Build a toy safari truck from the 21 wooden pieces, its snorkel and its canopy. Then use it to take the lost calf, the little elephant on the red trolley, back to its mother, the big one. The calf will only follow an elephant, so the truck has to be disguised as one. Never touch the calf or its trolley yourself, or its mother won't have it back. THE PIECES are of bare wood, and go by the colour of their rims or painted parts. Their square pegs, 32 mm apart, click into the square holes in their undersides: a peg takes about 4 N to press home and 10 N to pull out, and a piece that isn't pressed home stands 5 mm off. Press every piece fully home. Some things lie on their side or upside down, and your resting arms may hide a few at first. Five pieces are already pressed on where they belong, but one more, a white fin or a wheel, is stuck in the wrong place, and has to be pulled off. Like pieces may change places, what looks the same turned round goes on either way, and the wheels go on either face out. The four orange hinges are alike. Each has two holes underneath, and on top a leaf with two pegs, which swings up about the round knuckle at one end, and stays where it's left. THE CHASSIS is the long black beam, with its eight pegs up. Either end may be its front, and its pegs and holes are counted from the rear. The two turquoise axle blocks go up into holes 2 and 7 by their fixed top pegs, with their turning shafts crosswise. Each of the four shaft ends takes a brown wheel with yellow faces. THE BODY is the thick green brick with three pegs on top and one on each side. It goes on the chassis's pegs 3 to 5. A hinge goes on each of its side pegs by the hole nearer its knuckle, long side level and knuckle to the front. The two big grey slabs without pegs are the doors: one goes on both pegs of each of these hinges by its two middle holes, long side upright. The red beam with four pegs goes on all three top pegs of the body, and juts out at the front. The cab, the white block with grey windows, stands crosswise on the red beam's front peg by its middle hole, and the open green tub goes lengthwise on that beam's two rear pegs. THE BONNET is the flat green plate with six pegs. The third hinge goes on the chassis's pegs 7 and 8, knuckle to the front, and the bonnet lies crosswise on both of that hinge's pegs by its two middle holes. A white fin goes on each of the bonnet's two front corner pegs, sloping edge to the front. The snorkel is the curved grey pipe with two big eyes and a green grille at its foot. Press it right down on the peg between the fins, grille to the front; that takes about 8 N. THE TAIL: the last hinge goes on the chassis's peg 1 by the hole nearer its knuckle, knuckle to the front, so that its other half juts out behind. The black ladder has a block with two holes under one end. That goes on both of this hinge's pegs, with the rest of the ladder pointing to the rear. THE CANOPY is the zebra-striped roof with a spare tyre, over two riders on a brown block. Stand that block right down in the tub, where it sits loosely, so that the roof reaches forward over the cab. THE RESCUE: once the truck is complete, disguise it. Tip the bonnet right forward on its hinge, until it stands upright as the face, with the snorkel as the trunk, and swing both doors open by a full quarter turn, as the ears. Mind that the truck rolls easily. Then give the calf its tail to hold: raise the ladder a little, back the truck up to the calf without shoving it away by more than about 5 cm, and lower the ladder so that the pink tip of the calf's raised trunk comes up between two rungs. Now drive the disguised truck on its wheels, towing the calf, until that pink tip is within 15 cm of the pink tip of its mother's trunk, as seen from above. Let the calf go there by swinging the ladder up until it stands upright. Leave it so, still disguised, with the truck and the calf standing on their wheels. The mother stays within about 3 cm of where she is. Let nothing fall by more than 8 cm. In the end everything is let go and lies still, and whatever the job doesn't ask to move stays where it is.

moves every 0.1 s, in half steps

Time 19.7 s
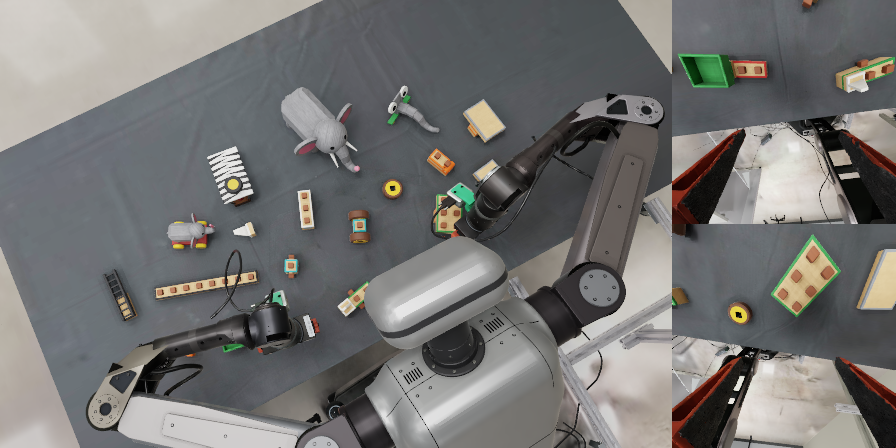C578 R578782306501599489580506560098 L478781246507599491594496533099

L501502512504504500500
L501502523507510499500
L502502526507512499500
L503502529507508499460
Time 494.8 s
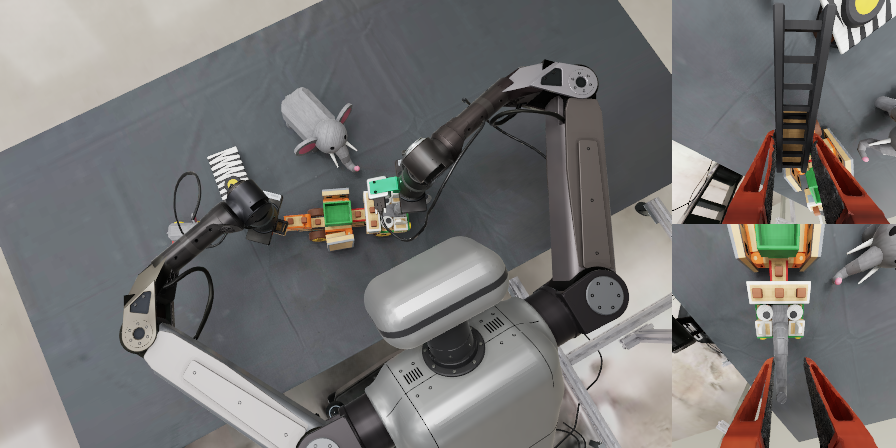C578 R539765323496600504492496600031 L465782309504600505526494597031

L525498513499488502490
L526498514499488502490
L525498513498488504490
L521498511498490504490
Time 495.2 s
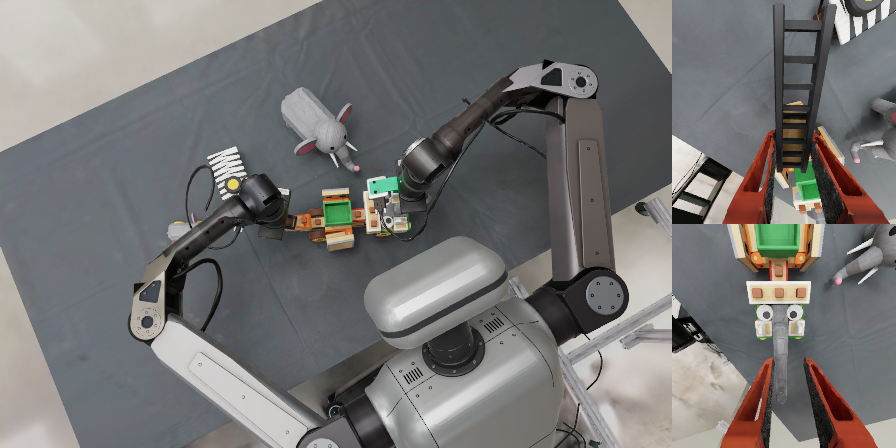C578 R539765323496600504492496600031 L471782312503600504516496599031

L519498510499492502490
L515500510499488502490
L513502509499486502490
L514504508499486502490
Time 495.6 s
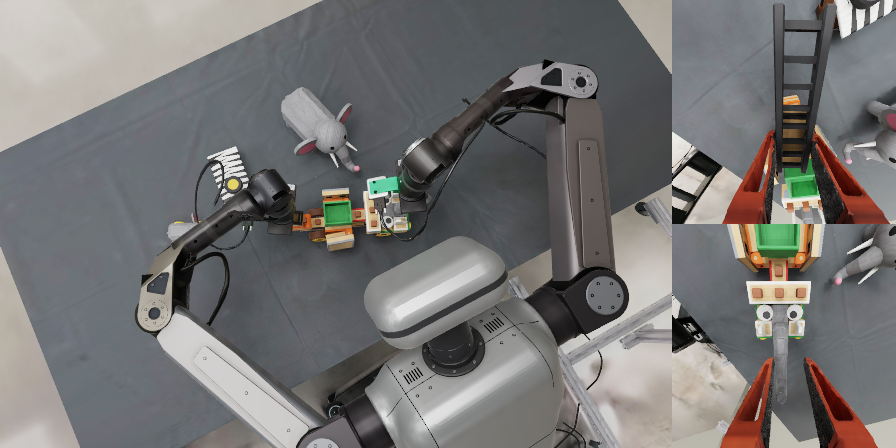C578 R539765323496600504492496600031 L474782313503600503508496600031

L512504507498488504490
L511504506498490504490
L509502505499490502490
L505502503499494502490
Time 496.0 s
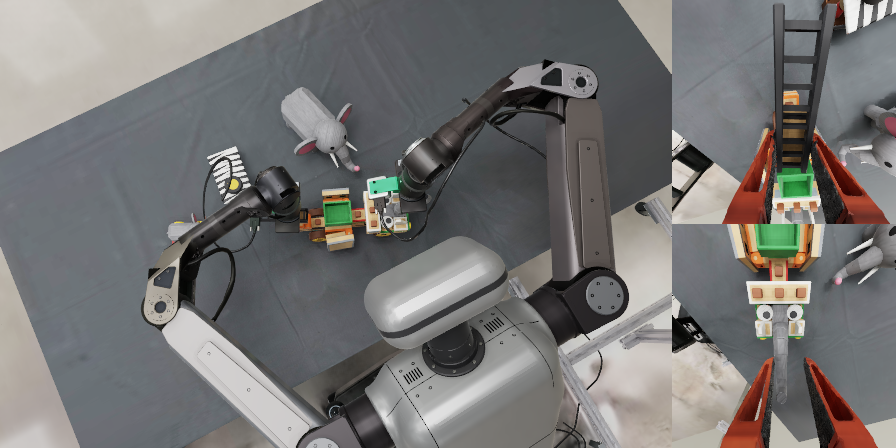C578 R539765323496600504492496600031 L477783315502600503500497600031

L501504503497494501490
L501508503497492501490
L500508500497490501490
L501508498499492502490
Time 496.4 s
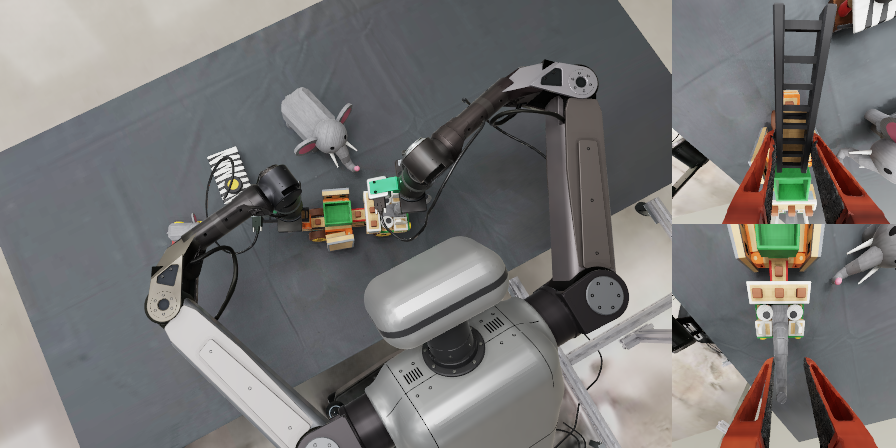C578 R539765323496600504492496600031 L478784315502600501495499600031

L500506500499492502490
L499506502499494502490
L499504502499494502490
hold
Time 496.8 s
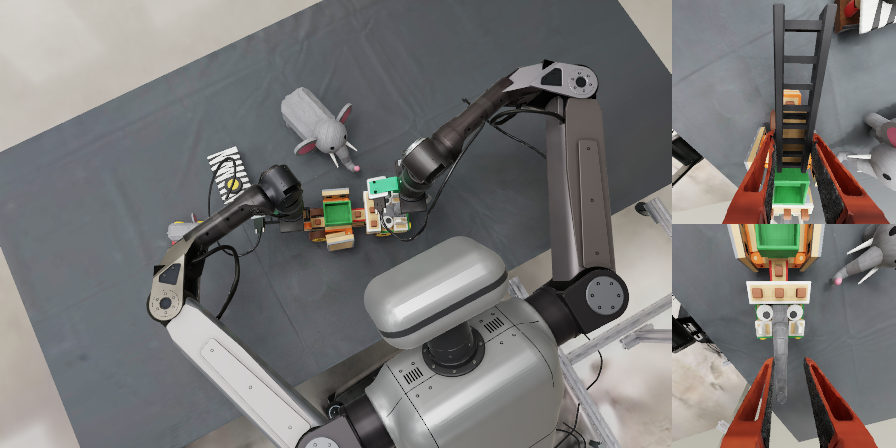C578 R539765323496600504492496600031 L478785315502600501491499600031

L498502499
L496504500
L496506498
L496504500
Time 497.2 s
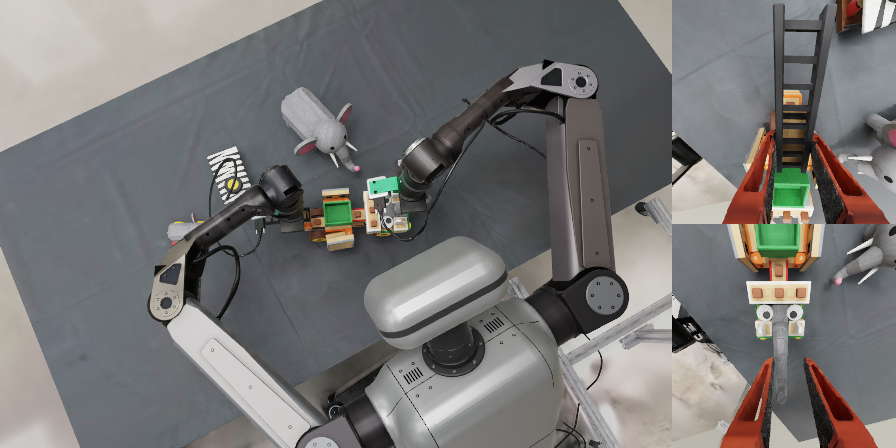C578 R539765323496600504492496600031 L478786315502600501490499600031

L496504500
L497504501
L498506499
L497504501
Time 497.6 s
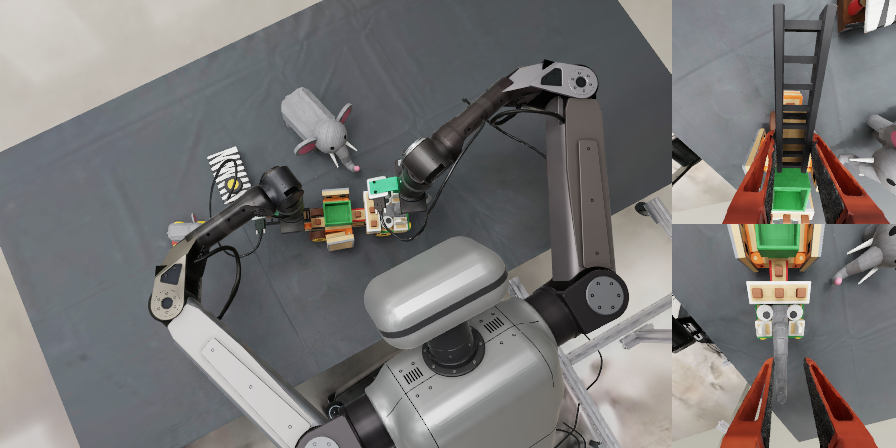C578 R539765323496600504492496600031 L478787315502600501490500600031

L497504501
L497504501
hold
hold
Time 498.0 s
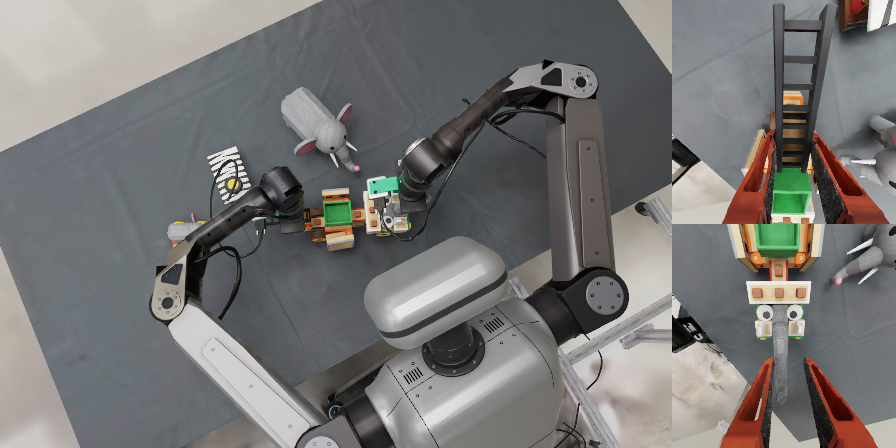C578 R539765323496600504492496600031 L478788315501600501490499600031

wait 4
L498502499
L498506499
L498508499499500502490
L499508497
L501506498
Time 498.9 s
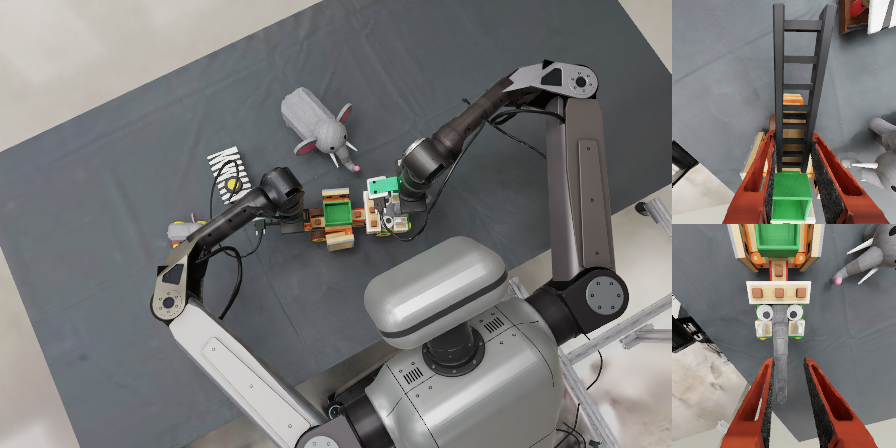C578 R539765323496600504492496600031 L478789315500600501490499600031

L500506500
L499506497499500502490
L499506497
L501504498
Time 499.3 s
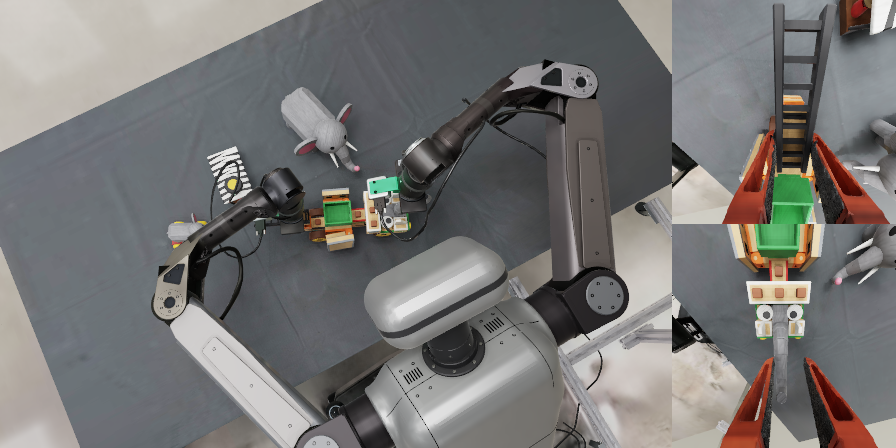C578 R539765323496600504492496600031 L477790315500600500490500600031

L502504501
L500504500
L501506498
L501506498
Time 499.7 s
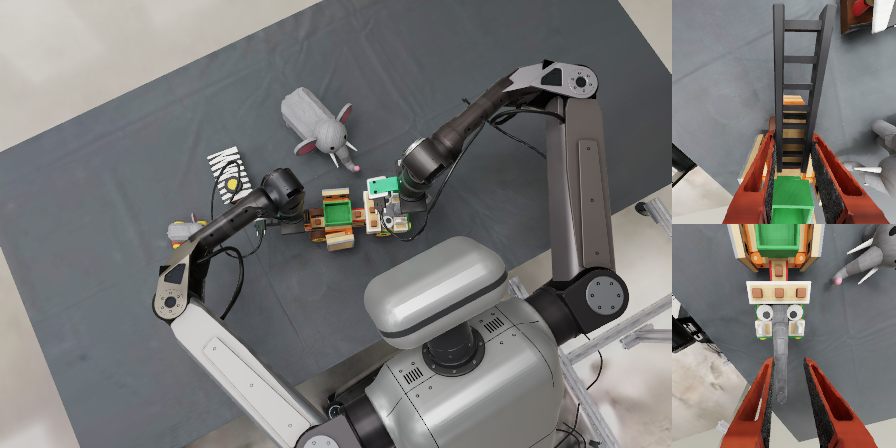C578 R539765323496600504492496600031 L477791315499600500490500600031

L501506498
L500506500
L500506500499500502490
L500504500
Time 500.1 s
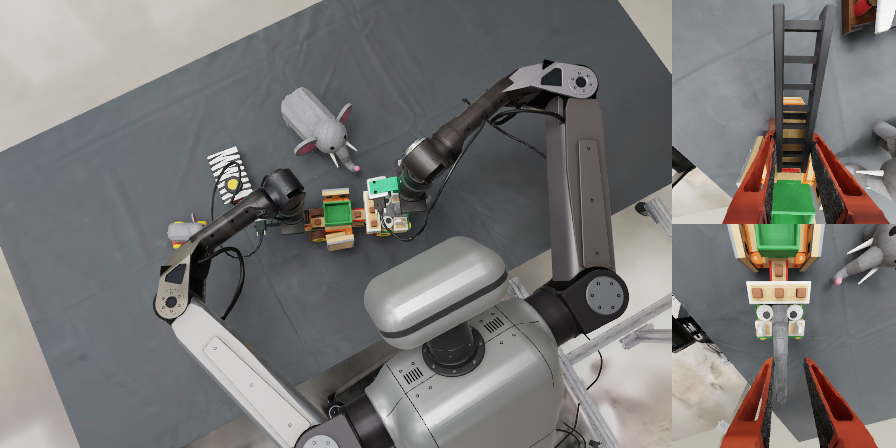C578 R539765323496600504492496600031 L477792315499600500490500599031

hold
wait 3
L501502498
L500504500
L501504498
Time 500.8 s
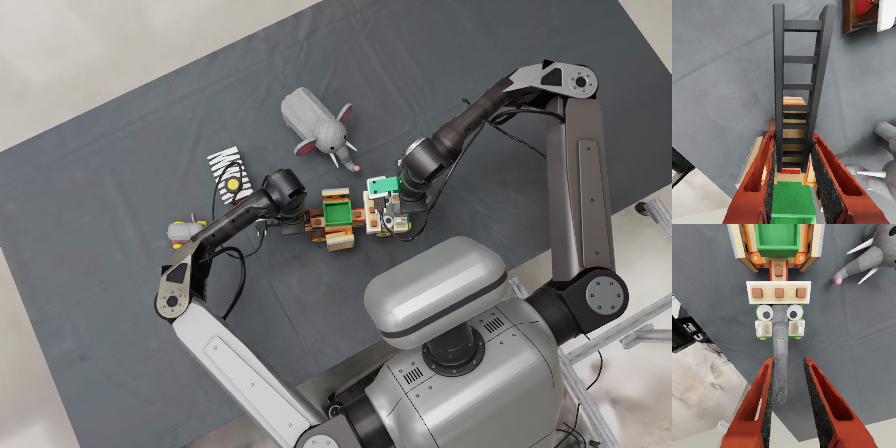C578 R539765323496600504492496600031 L477792315499600500490500600031

L500506500
L502506501
L502506501
L503502499
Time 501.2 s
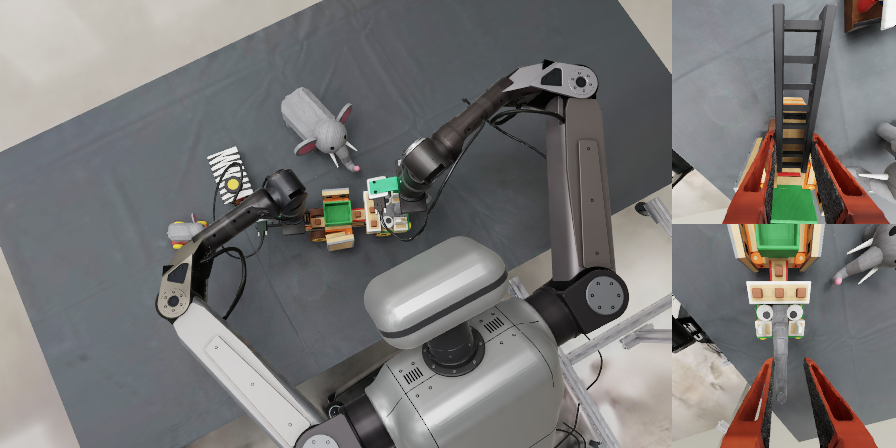C578 R539765323496600504492496600031 L478794315499600500490500599031

L501502498
L500504500
L500504500
hold
